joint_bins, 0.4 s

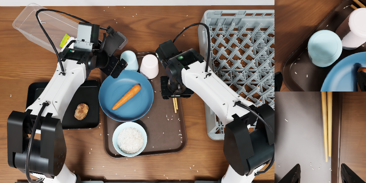R joints 29 110 84 -64 2 26, 321 -89 91, 2 -2 -100, 3 -100 2, 44. L joints -11 105 77 -31 21 26, 437 110 135, 42 -43 -80, -68 -73 3, 81. Camera 49 30 889, 33 1 -94, 0 -100 -1

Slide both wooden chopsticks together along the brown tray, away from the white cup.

124 125 124 129 128 117 116 127 133 134 129 130 128 215
